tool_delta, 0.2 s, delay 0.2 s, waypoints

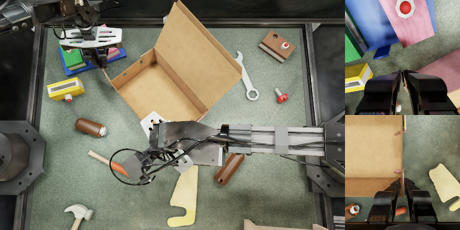R -9 642 40, 0 100 1, 64 1 -77, 5. L -203 644 260, 2 97 -24, 100 -1 6, 2. Camera 712, 0 98 18, 100 0 0

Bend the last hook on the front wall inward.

R499502502500501499495 L497510501508500531498
